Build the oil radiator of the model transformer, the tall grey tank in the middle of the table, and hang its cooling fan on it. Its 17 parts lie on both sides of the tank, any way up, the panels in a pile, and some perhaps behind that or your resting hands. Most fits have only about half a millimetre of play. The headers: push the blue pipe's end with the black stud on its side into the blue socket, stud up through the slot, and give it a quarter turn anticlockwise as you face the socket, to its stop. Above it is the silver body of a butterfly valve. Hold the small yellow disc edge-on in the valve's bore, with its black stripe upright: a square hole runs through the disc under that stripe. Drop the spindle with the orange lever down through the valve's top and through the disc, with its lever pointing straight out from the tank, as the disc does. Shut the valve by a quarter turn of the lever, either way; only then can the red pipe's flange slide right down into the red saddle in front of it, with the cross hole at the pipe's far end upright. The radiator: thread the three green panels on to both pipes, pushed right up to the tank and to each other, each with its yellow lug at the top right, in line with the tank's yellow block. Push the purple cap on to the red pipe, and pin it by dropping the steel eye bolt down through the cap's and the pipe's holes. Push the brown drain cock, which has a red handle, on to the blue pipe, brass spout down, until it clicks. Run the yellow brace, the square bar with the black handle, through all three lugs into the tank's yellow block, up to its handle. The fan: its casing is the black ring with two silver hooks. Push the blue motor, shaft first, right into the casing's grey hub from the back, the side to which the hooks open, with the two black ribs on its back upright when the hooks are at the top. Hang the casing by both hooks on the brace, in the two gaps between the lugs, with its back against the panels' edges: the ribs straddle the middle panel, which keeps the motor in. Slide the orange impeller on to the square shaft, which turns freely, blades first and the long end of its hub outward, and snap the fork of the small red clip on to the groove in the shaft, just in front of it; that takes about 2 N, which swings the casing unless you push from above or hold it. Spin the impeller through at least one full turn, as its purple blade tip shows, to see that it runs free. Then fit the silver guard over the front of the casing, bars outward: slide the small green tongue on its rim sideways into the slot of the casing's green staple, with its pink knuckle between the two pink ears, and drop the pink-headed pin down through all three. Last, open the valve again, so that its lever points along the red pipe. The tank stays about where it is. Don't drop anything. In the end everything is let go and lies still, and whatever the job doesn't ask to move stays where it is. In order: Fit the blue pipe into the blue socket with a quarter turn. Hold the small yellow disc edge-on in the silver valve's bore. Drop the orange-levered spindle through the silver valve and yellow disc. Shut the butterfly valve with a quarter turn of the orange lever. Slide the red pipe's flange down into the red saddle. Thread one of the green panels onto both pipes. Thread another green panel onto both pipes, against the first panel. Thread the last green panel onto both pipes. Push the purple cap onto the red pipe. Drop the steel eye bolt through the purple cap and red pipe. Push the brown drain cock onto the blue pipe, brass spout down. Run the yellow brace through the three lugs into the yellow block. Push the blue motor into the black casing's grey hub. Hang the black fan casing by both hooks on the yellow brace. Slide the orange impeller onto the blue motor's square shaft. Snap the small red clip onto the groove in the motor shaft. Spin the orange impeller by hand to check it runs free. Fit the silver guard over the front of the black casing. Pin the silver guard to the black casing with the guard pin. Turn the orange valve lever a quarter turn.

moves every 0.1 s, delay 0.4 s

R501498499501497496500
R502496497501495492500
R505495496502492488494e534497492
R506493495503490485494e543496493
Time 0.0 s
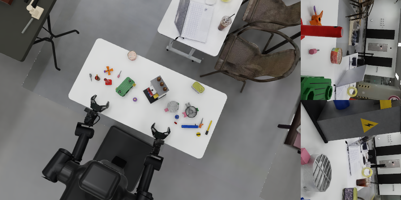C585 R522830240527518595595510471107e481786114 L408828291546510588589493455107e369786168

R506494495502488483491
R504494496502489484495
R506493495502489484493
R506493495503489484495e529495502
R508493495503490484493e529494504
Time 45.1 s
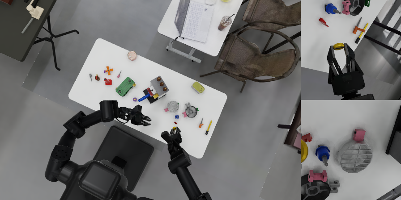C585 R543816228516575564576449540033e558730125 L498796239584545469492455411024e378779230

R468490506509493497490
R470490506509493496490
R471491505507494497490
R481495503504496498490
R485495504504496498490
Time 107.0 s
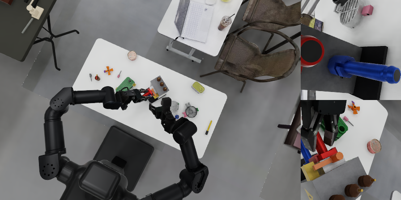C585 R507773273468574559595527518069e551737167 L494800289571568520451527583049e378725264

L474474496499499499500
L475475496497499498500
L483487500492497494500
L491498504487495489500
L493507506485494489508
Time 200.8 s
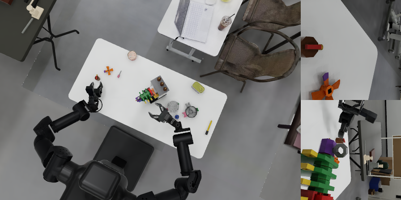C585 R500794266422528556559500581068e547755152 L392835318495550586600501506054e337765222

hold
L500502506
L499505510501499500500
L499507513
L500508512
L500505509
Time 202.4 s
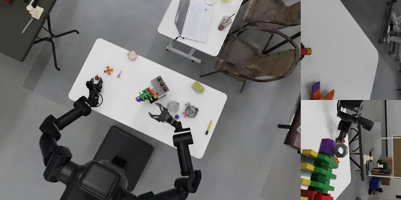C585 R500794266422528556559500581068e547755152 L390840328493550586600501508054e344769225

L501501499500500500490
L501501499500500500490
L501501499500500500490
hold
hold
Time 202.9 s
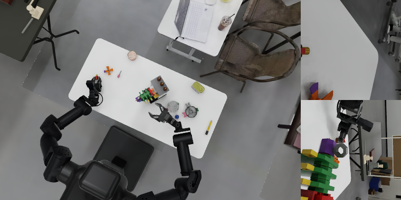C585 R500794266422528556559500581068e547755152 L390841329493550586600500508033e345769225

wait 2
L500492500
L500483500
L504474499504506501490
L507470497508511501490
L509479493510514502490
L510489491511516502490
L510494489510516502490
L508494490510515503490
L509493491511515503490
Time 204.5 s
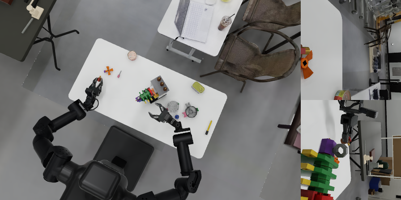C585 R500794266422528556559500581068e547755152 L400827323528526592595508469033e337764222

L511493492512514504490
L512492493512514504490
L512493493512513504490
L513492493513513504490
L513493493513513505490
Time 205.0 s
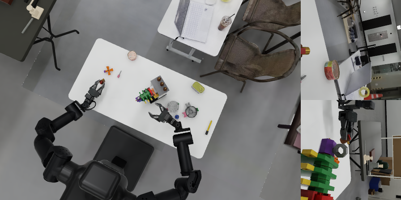C585 R500794266422528556559500581068e547755152 L406823317553510584581522446033e338766222

L513492493513512506490
L513492493514511506490
L513493493514511506490
L513494494514510507490
L514492495515509507490
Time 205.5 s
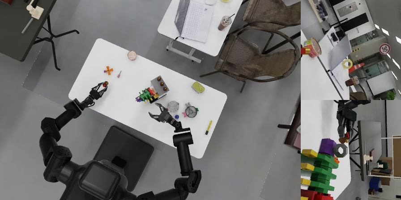C585 R500794266422528556559500581068e547755152 L413821311573499569563542435033e345770224

L514492494515509507490
L514493493515509507490
L514493494515509507490
L514492494515509507490
L507493499510505503490
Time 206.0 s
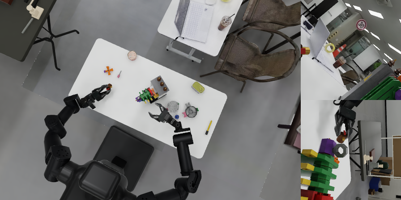C585 R500794266422528556559500581068e547755152 L421819305586494551542566437033e352771230

L506494498508504503490
L508497495509505505490
L508495494510506504490
L504496498506503502490
L504495500505502501490
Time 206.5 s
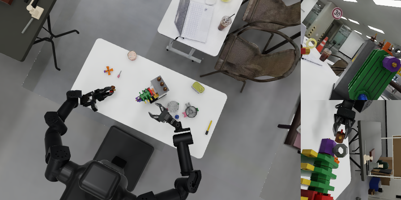C585 R500794266422528556559500581068e547755152 L427818301592494538526582449033e354768235

L505497498506503502490
L505497498506504503490
L505496498507504503490
L505496498507503503490
L503496500504502501490
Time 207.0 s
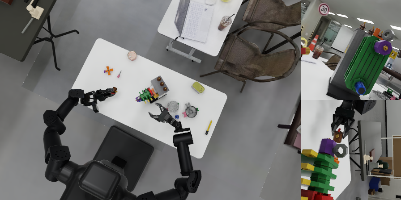C585 R500794266422528556559500581068e547755152 L431818298595496530516590459033e353766236

L500498500
L500498502
L501498501
L500498501
L500498501
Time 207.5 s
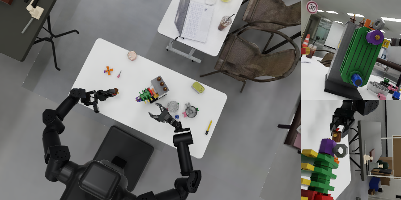C585 R500794266422528556559500581068e547755152 L433818296597498524510594466033e352765237

L500498501
L500498501
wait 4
L505500496506503504490
L511501491513507507490
L514501487515509508490
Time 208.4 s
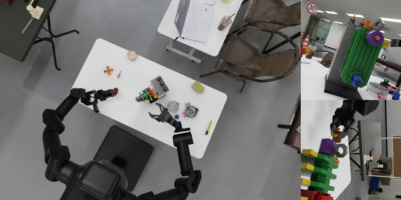C585 R500794266422528556559500581068e547755152 L433817296597498524511594466033e352765237

L515500488515509508490
L514501488515509508490
L514501488515509508490
L514502488514508509490
L513502488514508510490
L512503488514508510490
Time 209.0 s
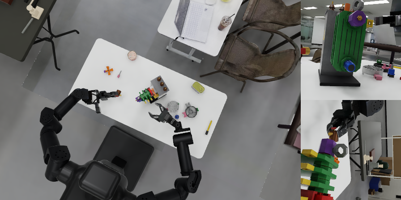C585 R500794266422528556559500581068e547755152 L439818292599506512495599489033e349762237

L512503489514508510490
L512503489514507511490
L512503490514507512490
L512503489513507512490
L512503490513507511490
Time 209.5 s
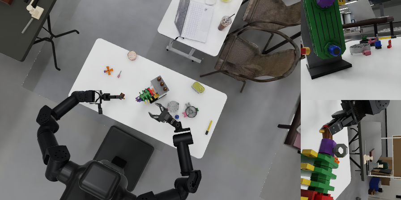C585 R500794266422528556559500581068e547755152 L445820286597523502477596517033e346759238

L511503490513507512490
L511504491513506512490
L511503491513506512490
L511504491513506513490
L511503490513506513490
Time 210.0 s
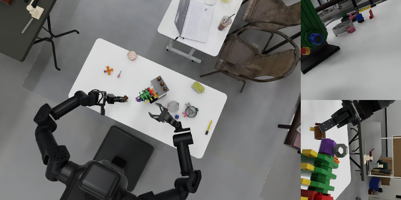C585 R500794266422528556559500581068e547755152 L451822282590544499460581543033e344756240

L512503490512506512490
L512504489512506512490
L513504490512506513490
L513504489512506513490
L513503490513506512490
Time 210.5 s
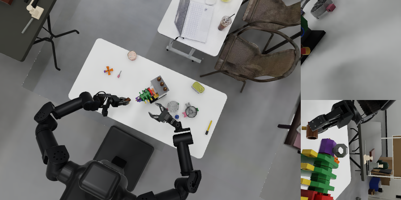C585 R500794266422528556559500581068e547755152 L455825278576565504448556564033e346755242

L513504490513506513490
L513504490512506513490
L515503492511505511490
L514502494509504509490
L512502495507504507490
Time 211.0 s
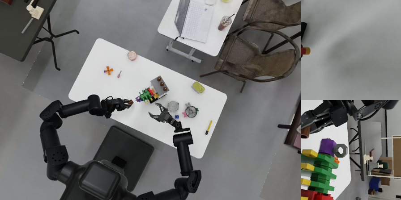C585 R500794266422528556559500581068e547755152 L459828275558580516444526579033e354756245

L509502500504502504490
L507501502
L506501503e508497505
L507501503
L506501504
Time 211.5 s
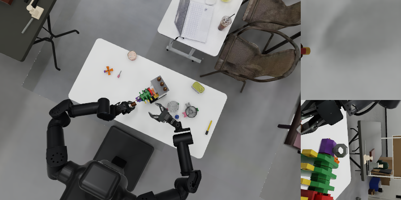C585 R500794266422528556559500581068e547755152 L465830272546585526447503585033e364759248

L504501502
hold
hold
hold
hold
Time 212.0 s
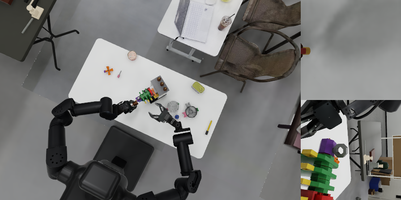C585 R500794266422528556559500581068e547755152 L468829274545585526447502585033e368758250

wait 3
L500499502500502501490
L500498504499504501490
L501497505
L501498504
L503500502
L504501502
L504500502
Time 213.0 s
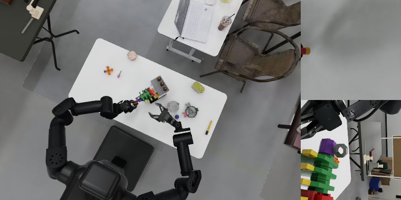C585 R500794266422528556559500581068e547755152 L468829274545586524450502587033e369757251

L504500502
L504500502
L503500502
L502500502
L502500501
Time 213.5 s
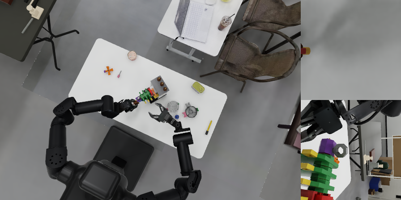C585 R500794266422528556559500581068e547755152 L470829276545586524450502587033e371757251

L502500501
L503500502
L505500503
L506500504
L506499503
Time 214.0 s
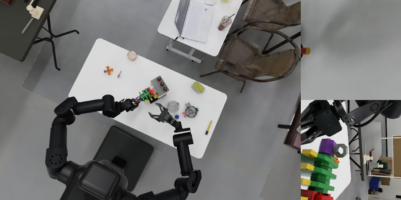C585 R500794266422528556559500581068e547755152 L471829277545586524450502587033e372757252

L505499503
L504500503
L504500503
L505499503
L504499502
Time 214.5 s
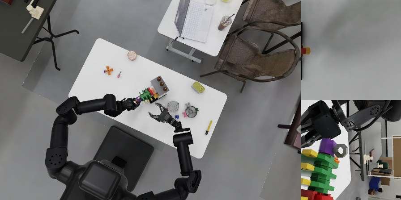C585 R500794266422528556559500581068e547755152 L474829278545586524450502587033e375757252

L502499501
L502499501
L502499501
L500500500
hold
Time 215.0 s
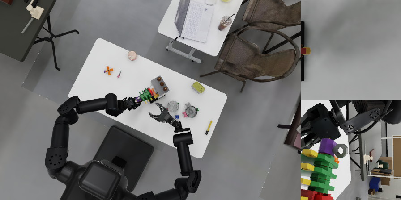C585 R500794266422528556559500581068e547755152 L475829279545586524450502587033e377757252

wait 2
L500500500500500500526
L500500500500500500526
L500500500500500500519
L500500500500500500505
hold
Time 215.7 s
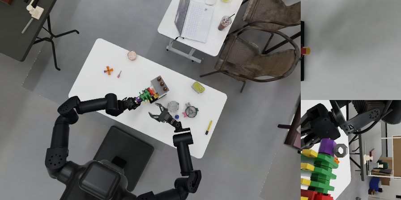C585 R500794266422528556559500581068e547755152 L475829279545586524450502587035e377757252

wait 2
R511505495498504499500 L496493498
R523509490495508498500 L493487496
R531512485493510498493 L491482496
R531512484494510498493 L490479496
R530512484494510498495 L490479496499499500500
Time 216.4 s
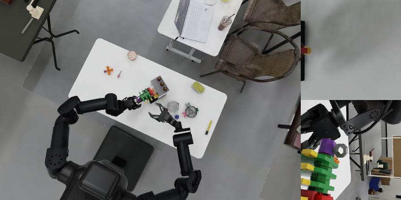C585 R500794266423529557560500580068e547755151 L475829279545586524450502587057e377756253

R530513484493510498493 L493477496495497498505
R531512484493511498494 L496474496492495497505
R531512484493510498500 L496473498492495496500
R530512484493510498493 L498474499492495496505
R531512484494511498494 L499475501491494497500
